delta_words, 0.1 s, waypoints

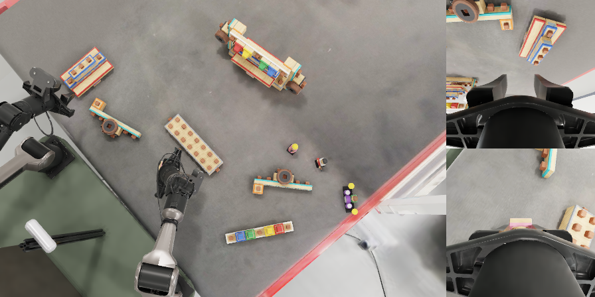R -186 1419 138, -36 86 36, 34 -23 91, 30. L -472 1285 354, 33 79 52, -84 0 54, 44. Camera 1498, 0 99 14, 100 0 0

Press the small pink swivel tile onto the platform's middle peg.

R right 20 up 14 away 9 tipaway 2 ccw 8 tipright 14 close 12 L right 0 tipnear 1 tipleft 1 open 1
